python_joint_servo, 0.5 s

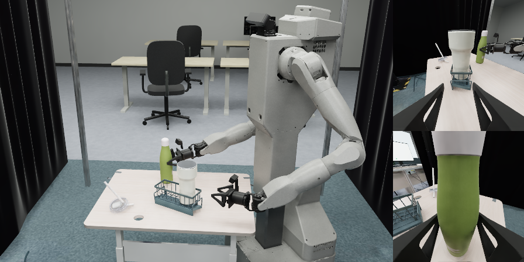R joints 16 -5 0 90 -4 8 5, 552 -225 132, 99 11 -13, 11 -99 0, 70. L joints -18 40 -18 -90 31 -27 34, 430 224 142, 65 -76 -5, -76 -65 -1, 58. Camera 1021 1658 1012, -30 -89 -34, -95 32 0
right.servo_j([0.279, -0.085, -0.003, 1.579, -0.073, 0.140, 0.091])
right.gripper.move(0.070)
left.servo_j([-0.315, 0.695, -0.312, -1.565, 0.543, -0.473, 0.590])
left.gripper.move(0.058)

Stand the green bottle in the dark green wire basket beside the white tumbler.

right.servo_j([0.289, -0.089, 0.013, 1.666, -0.070, 0.061, 0.088])
right.gripper.move(0.029)
